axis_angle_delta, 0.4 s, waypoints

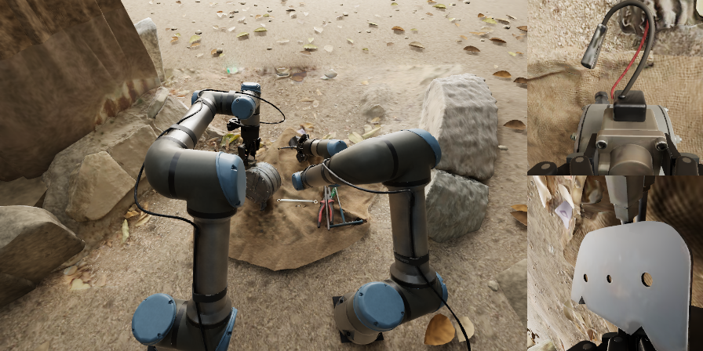R 751 -193 70, 68 36 -64, -71 9 -70, 7. L 594 47 154, -34 8 -94, 77 -55 -33, 52. Camera -121 22 964, 62 -3 -79, -5 -100 0

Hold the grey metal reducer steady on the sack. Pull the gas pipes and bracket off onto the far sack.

right position: 0.1 0.0 0.4; rotation: 0.13 -0.97 0.20 0.2; gripper: 0.0
left position: 0.0 0.0 0.0; rotation: 0.68 0.71 -0.20 0.1; gripper: 1.1
